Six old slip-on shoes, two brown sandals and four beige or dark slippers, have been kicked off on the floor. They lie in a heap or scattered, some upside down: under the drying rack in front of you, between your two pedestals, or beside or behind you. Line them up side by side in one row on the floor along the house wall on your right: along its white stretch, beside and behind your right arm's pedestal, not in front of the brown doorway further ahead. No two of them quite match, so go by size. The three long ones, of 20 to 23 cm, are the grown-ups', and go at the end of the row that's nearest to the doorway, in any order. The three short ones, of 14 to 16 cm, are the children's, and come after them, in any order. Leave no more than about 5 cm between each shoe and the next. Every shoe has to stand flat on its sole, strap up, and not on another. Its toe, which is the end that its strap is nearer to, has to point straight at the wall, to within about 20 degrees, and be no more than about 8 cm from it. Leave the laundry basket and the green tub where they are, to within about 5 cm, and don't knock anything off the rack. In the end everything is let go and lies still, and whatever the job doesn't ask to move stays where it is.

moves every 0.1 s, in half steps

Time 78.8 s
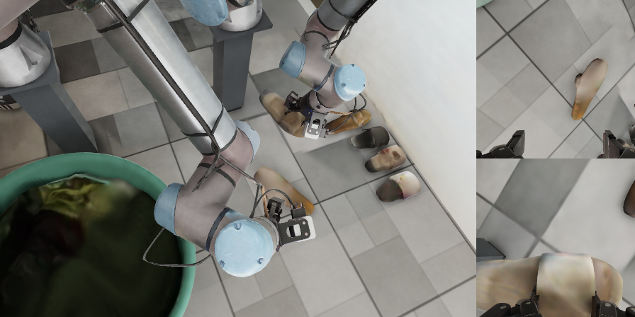C564 R562713389482594528581530450053 L534687290529591530530462587087

R689522638494414478490 L590594579491506542500
R685528643492416477490 L589596581490506539500
R681532648489416476490 L586596584490508539500
R677538651487418475490 L585598586488508538500
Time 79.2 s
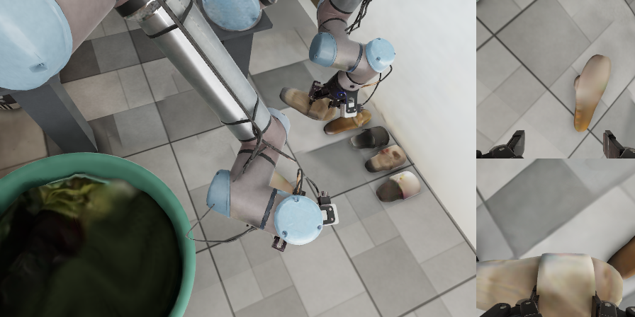C564 R582716403483597520595522477053 L543697299516595526537470588087

R672544653486418472490 L584602590485508539500
R669550656486420472490 L584606594485508539500
R662564655484420471490 L585614603483510541500
R658576656484422471490 L587620613481512540500
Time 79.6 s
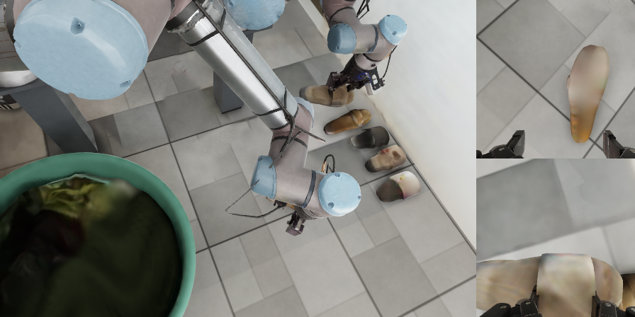C564 R603721421489599509599510509053 L554709309501598520544481588087

R628600630487436475490 L580614610480512537500
R598618602489452480490 L571606604482510533500
R562618565493470486490 L548576577485508524500
R534610538495482491490 L530550552489504515500
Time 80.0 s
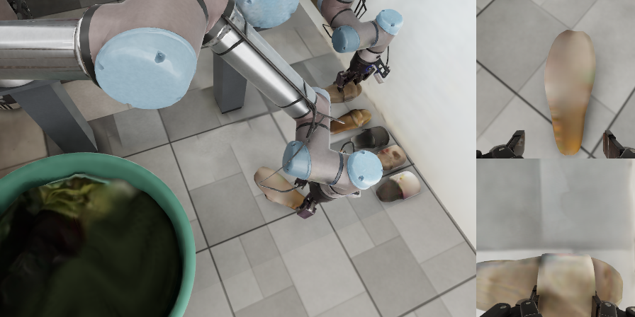C564 R619735436498600501594502534053 L564723323486598513550496586087

R516590520497490497490 L514530530494502508500
R507572509 L506516516
R503550503500498500520 L501508507
R502534501500498500520 L501506503
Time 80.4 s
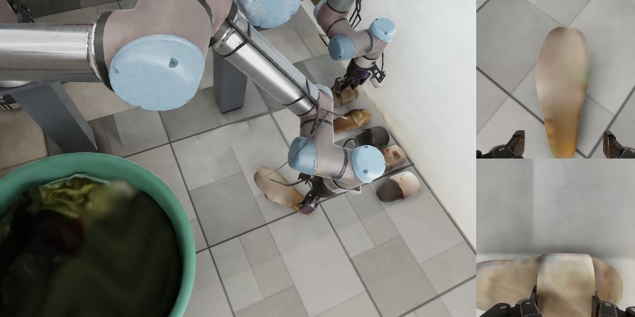C564 R620744438499600500593501537053 L565726326484598511551499586087

R500520500500500500520
R500512500500500500520
R500506500500500500519
R500504500
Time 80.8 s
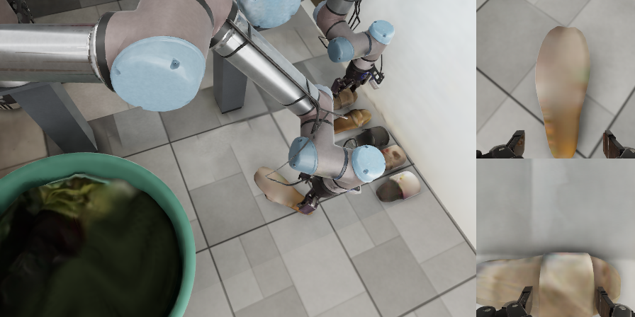C564 R620745438499600500593501537072 L565726326483598511551499586087

hold
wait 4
R500478500 L501524503494500504500
R500456500 L503550508488498508500
R482414507492496503500 L498586510488498508500
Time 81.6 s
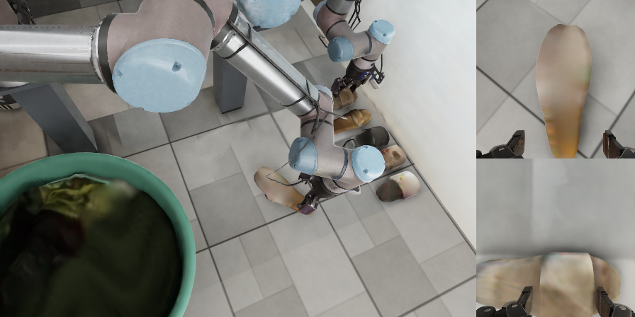C564 R620745438499600500593501537073 L565727325483598510551500586087

R463378515482494507500 L489616515491498507500
R412372517460484522500 L485616511494498504500
R369376518441478536500 L483610510
R330392497429472555500 L484588506
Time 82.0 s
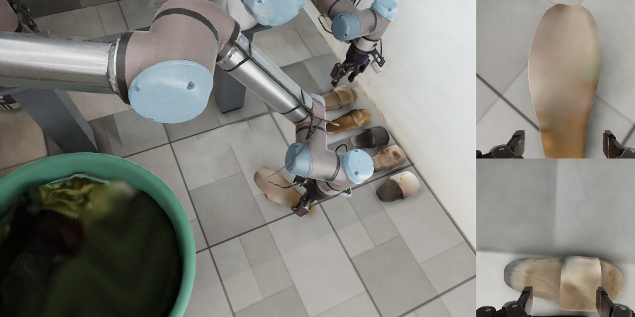C564 R611730440491599486590514541073 L564742327480598506550505586087

R307404475424470568500 L487570505
R301412446425472581500 L491554505
R302414425425476590500 L494542504
R316410411431482597500 L497528503
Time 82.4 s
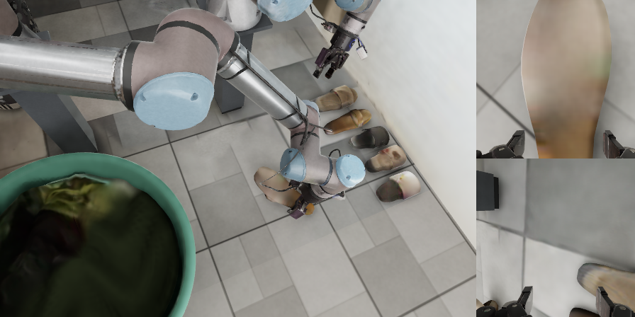C564 R588720435465582455574554540073 L563749327480598506550505587087

R330408409434486600500 L498516504
R352402409437492604500 L499504502499500502460
R366400411438498606500 L499498502499500502460
R388394416441504610500 L499494502499500502460
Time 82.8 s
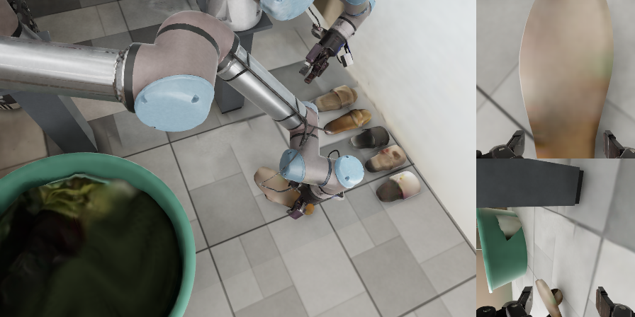C564 R568710424439546435542588523073 L562750327480598506550505587082

R404392418441508610500 L499492502
R423396424446514603500 L501488503500500500460
R441402429451516596500 L502486501500500500460
R457418443460516579500 L502462494500500500460
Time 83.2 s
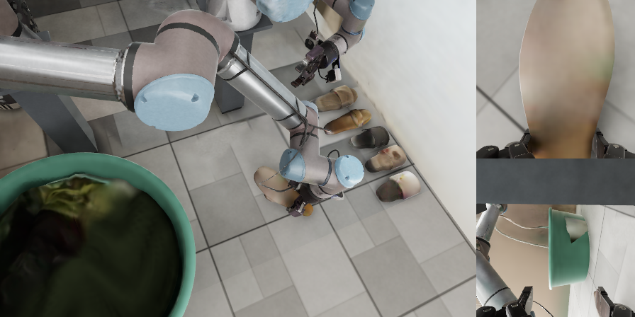C564 R558697414426500433501600500073 L562749327479598506550506587068

R470434453468516565500 L499442487500500500460
R481454468479512543500 L498416480
R489472480486508527500 L494398474
R496484490494504515500 L495404476
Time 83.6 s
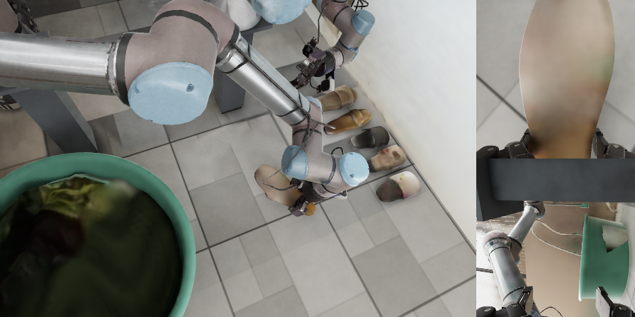C564 R555691410425478438480597490073 L561741325479598506550506587068

R498492495497502507500 L496416479
R499496497 L497442486
L499462491
L500478496
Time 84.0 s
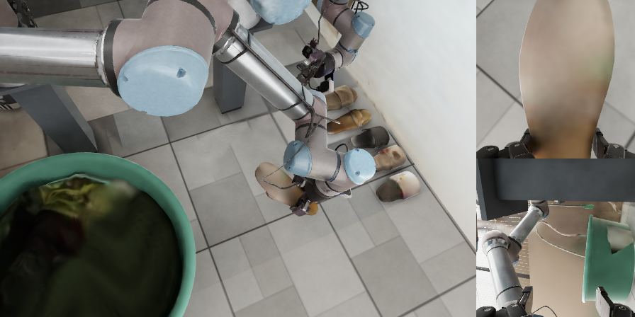C564 R555691409425475438477597489073 L561733324479598506550506587068

L502486496
L503492499
L503494499
hold
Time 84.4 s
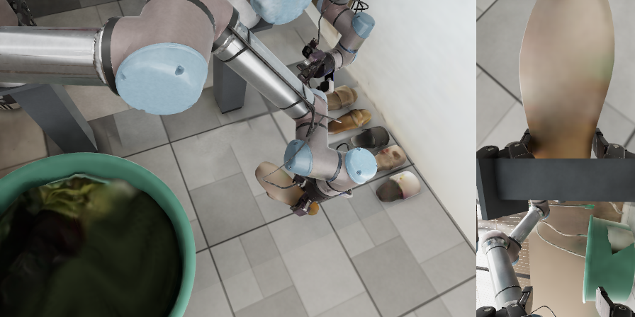C564 R555690409425475439477597489073 L561732323479598506550506587068

hold
hold
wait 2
L503494508505494487490
L505486515513488475490
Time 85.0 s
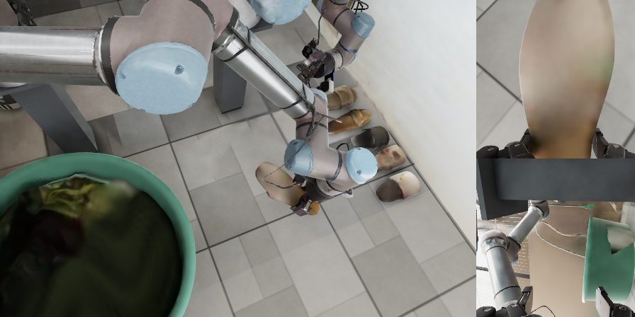C564 R555691409425475438477597489073 L561732323480598506549505587068

L507466535521474450490
L508450553529464432490
L503428580528454418490
L498412601526448409490
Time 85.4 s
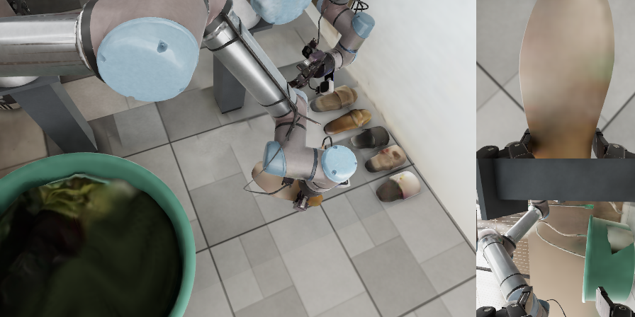C564 R555691409425475438477597489073 L563727329504599515536485592068

L490394622519444404490
L482382636514442400490
L473370651511442398490
L465362659507444396490
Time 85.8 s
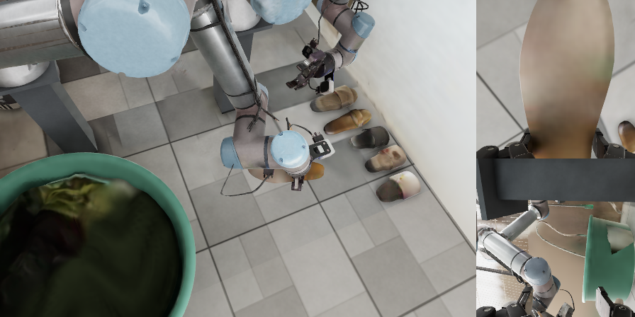C564 R555691409425475438477597489073 L562714344538589527504469595068

L457358664506446398490
L449354667505448400490
L443352667506450403490
L435354668506452405490
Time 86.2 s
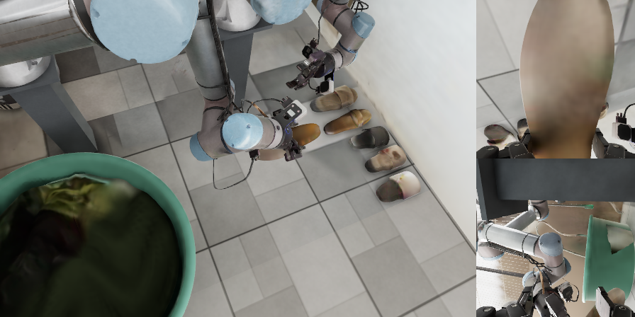C564 R555691409425475438477597489073 L557696364564566540471473592068

L429360668508454408490
L427360667511454411490
L429372657515458419490
L433382648516460426490
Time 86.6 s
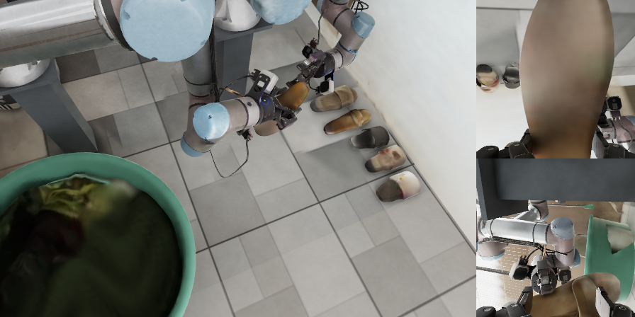C564 R555691409425475438477597489073 L550679384575537555446485583068

L442406623514468441490
L451424601512472451490
L464452570509482469490
L475472544506488481490
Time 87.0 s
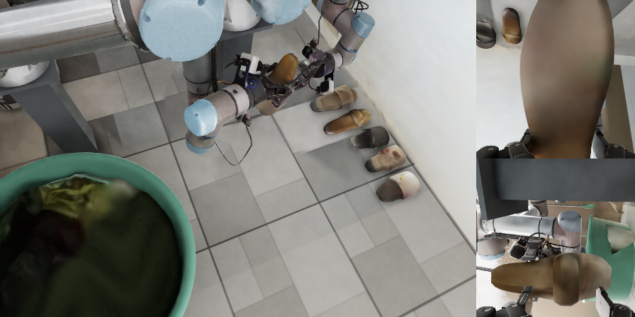C564 R555691409425475438477597489073 L545670396574519565435493576068

L485488524504494491490
L491496511502496496490
L495500507
L497502503
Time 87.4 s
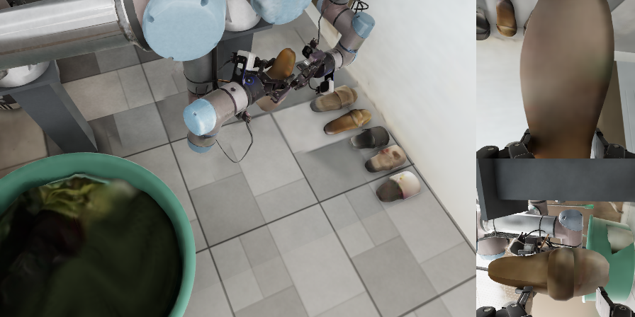C564 R555691409425475438477597489073 L544667398573515567433495574068

L497504503
L497504501
hold
hold
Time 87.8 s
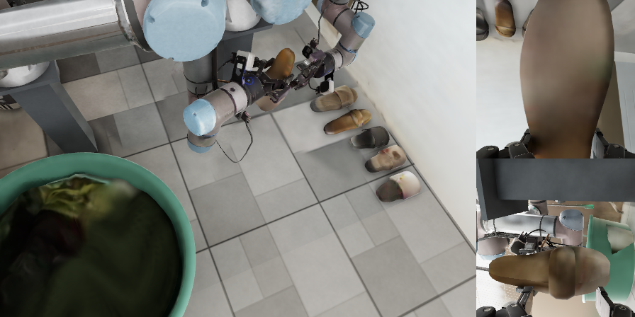C564 R555691409425475438477597489073 L543668399572515567432495574068

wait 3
R483494493504494500500
R467490486511486500500
R450484470511486500500
R440482457509488499500
R440480451504494500500
